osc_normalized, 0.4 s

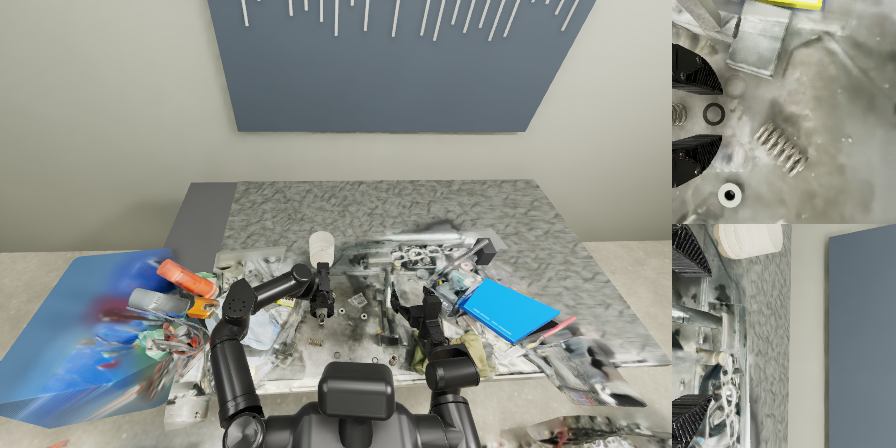R 481 -234 226, 96 12 -27, 12 -99 -1, 105. L 477 80 21, 1 1 -100, 0 -100 -1, 40. Camera -96 62 1199, 67 -3 -74, -1 -100 3

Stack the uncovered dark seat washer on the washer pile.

[0.000, 0.000, 0.000, 0.000, 0.000, 0.000, -1.00, 0.003, 0.004, -0.046, 0.000, 0.000, 0.000, 0.22]
